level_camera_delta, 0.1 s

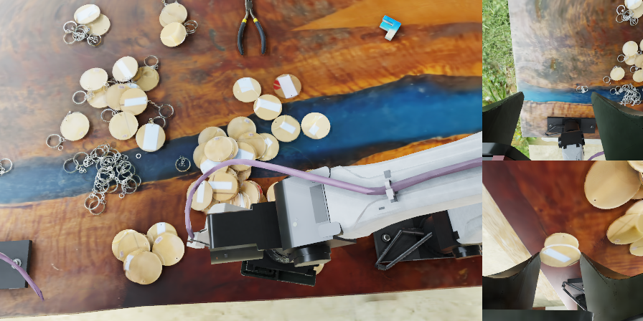R 89 675 89, -5 100 -1, 15 1 99, 49. L -502 403 349, -6 86 51, 100 1 8, 87. Camera 715, 0 94 34, 100 0 0

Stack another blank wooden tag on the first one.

R514522500501501492486 L500500500
